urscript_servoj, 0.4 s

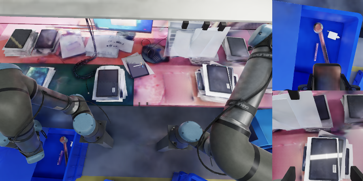R joints -117 -71 -90 -83 103 -23, 358 -571 1284, 50 -1 -86, -2 -100 0, 88. L joints 36 -107 -140 -21 91 117, -115 690 723, 0 0 -100, 15 -99 0, 43. Camera -178 13 1790, 46 1 -89, 6 -100 2
servoj([-2.0462, -1.2400, -1.5700, -1.4466, 1.7977, -0.4032]) # right
rq_move(0) # right
servoj([0.6211, -1.8657, -2.4492, -0.3680, 1.5853, 2.0396]) # left
rq_move(130) # left

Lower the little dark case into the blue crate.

servoj([0.8211, -2.2285, -2.2843, -0.1682, 1.5794, 2.2309]) # left
rq_move(247) # left
